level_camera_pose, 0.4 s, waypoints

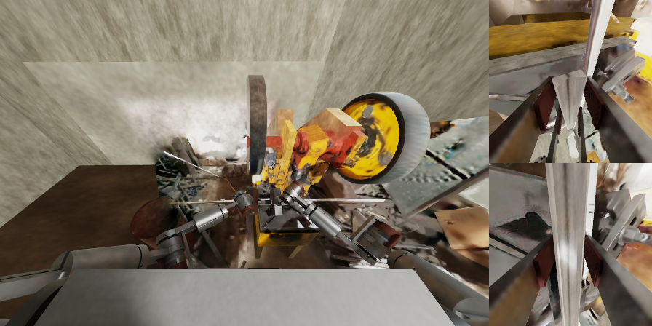R 179 820 493, -5 88 46, -1 -46 89, 30. L 96 819 492, 42 83 36, -1 -39 92, 30. Base. Camera 886, 0 68 74, 100 0 0
R545705373495588546499454589030 L524705373542583536499461592030 B500500500

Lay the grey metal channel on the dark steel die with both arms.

R545705373495589546499454589015 L525705373542583536499461592015
